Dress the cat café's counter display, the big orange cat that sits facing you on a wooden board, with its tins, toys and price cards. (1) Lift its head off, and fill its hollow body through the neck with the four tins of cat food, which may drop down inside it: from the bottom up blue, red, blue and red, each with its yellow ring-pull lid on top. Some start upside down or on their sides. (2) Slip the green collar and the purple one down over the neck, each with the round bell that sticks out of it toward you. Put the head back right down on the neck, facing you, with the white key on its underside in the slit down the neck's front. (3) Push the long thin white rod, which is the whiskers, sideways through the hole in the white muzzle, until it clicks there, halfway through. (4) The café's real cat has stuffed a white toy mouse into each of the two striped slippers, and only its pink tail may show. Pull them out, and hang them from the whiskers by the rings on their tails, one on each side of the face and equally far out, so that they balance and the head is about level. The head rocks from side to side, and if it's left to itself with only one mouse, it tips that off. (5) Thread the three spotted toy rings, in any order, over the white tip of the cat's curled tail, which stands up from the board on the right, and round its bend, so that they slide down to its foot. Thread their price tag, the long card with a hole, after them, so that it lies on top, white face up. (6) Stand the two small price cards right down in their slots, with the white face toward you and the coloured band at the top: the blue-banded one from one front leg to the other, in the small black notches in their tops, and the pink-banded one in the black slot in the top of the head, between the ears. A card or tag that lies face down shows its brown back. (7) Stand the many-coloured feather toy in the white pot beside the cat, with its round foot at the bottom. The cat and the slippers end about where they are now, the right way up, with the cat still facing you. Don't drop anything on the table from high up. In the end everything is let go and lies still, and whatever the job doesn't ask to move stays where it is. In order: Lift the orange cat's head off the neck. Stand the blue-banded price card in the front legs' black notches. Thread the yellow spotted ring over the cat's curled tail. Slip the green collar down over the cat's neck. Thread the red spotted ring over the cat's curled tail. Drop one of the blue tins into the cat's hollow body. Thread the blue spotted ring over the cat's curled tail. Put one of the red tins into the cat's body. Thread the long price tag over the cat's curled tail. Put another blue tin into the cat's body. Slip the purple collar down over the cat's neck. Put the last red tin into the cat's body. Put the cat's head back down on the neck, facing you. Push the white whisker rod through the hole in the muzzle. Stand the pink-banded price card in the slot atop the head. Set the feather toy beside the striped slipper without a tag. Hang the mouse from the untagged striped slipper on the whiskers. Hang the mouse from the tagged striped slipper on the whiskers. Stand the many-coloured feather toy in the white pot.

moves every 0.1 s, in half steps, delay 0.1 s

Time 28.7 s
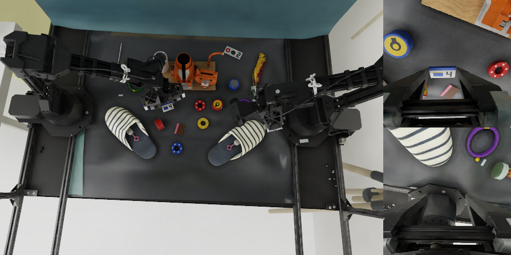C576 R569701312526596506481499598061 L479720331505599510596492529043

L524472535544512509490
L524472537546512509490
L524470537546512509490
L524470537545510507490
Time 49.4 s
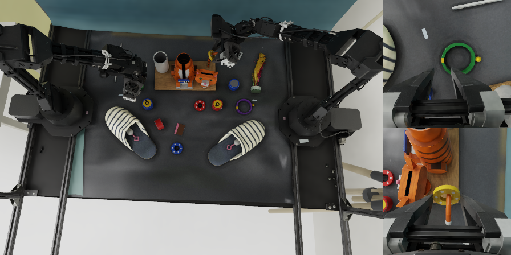C576 R524707371445584500502502600043 L445725347478597507527499596026

R492498510505500488490 L490524501
R492498508504500491490 L490524503
R494496510504500491490 L492522502
R492494510504502491490 L492520502
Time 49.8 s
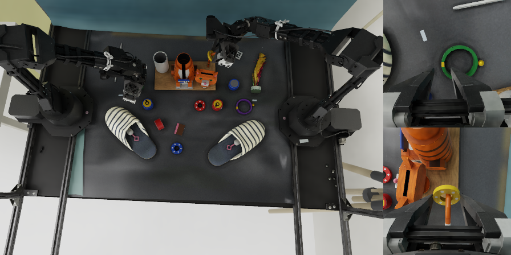C576 R523708372453588499502502600043 L444728347478597507527499596026

R492496510506502490490 L490520503
R492494508505500495490 L492516500
R492492508 L492510502
R495490512 L494508500
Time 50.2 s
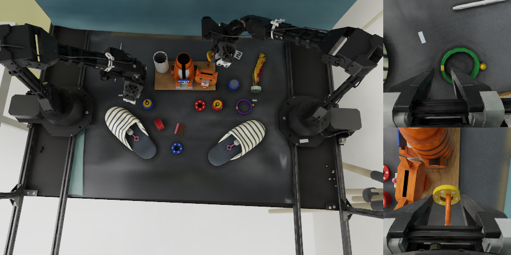C576 R523709372458591499502502600043 L444731347478597507527499596026

R495490512505502503490 L496504499
R494490510505502503490 L494504500
R496492509 L496504499
R497492505 L496504501
